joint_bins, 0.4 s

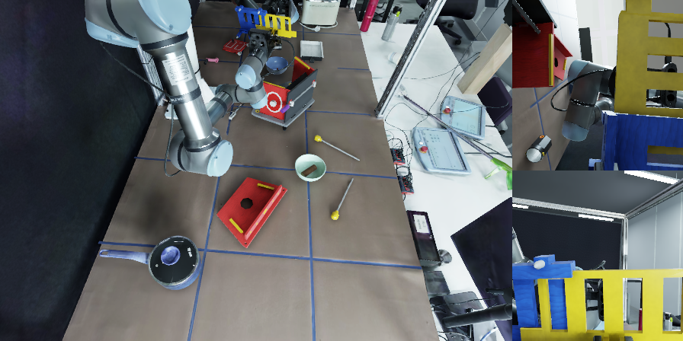R joints 26 -59 95 9 89 14, 400 28 396, 30 95 6, 95 -31 5, 23. L joints -44 -118 -90 -207 -137 -119, 341 112 368, -28 -94 -18, -9 -16 98, 9. Camera 404 -1125 1024, -3 57 -82, 100 7 1

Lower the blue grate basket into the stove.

125 127 130 125 120 128 0 128 128 128 128 128 128 0
